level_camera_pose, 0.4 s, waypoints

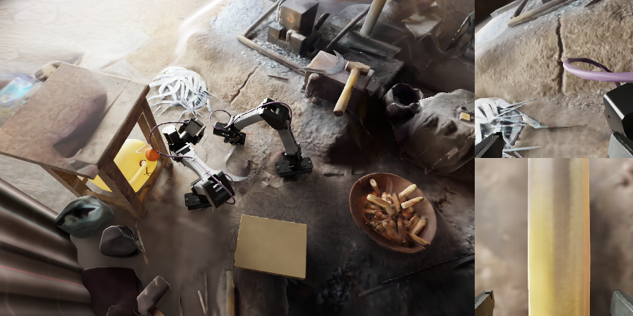R -5 1263 897, 9 90 42, 98 -2 -19, 63. L -182 1012 810, 48 14 86, 77 39 -50, 58. Camera 1280, 0 85 52, 100 0 0
R499816474509590542598498481063 L454753452548514586577539450058

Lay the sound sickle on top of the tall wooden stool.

R500818474509590542598499481020 L454753452548514586578539450058
